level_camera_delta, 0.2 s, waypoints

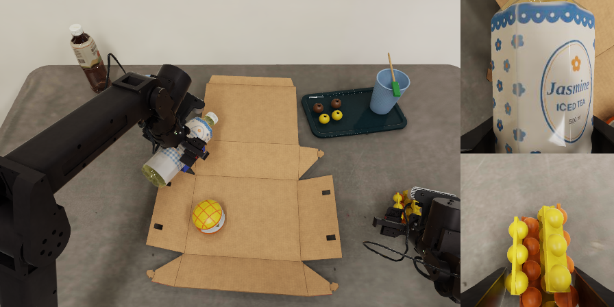R 374 676 299, 19 71 68, 97 -1 -26, 54. L -116 612 433, 13 97 21, 80 2 -59, 58. Camera 718, -1 82 57, 100 1 0

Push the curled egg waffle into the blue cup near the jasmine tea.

R500500500500500500486 L539503487499533499486
